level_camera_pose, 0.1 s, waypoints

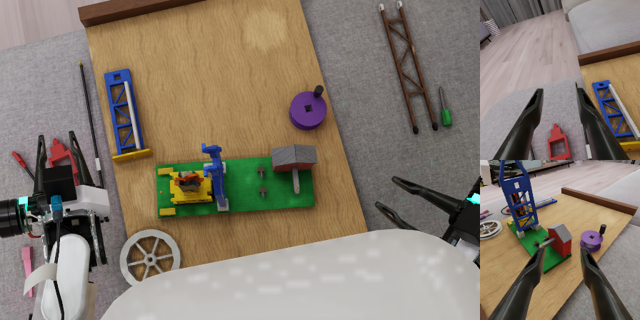R 188 628 82, -79 25 56, 58 0 81, 33. L -233 638 152, -26 21 94, 95 24 21, 30. Camera 781, 0 98 20, 100 0 0
R547657271421525556558500581033 L442659288474521594595524521030

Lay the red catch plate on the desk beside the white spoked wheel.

R547657271421525557559500581032 L441665286472534590596518523031
